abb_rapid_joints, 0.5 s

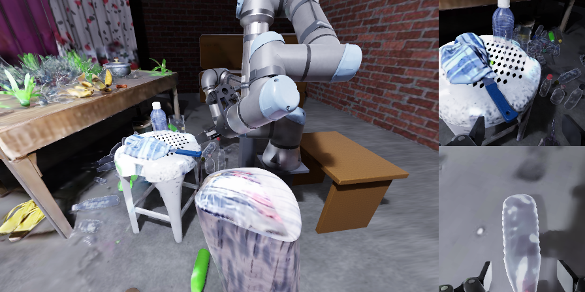R joints -144 -173 -123 61 84 8, 151 -723 59, 24 -53 -81, -91 -42 0, 76. L joints -13 -73 -135 -109 57 145, 303 288 518, 39 -72 -57, -84 -54 11, 87. Camera 353 847 778, -13 -87 -47, -99 15 0
T_ROB_R: MoveAbsJ [-144.4,-172.5,-122.8,60.6,83.6,8.4], vmax, fine, tool0;
T_ROB_R: g_MoveTo 76.5;
T_ROB_L: MoveAbsJ [-13.3,-72.8,-134.6,-109.3,56.7,145.0], vmax, fine, tool0;
T_ROB_L: g_MoveTo 87.0;

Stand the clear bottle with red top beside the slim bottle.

T_ROB_R: MoveAbsJ [-144.4,-174.2,-120.2,59.8,83.4,8.5], vmax, fine, tool0;
T_ROB_R: g_MoveTo 76.2;
T_ROB_L: g_MoveTo 87.6;
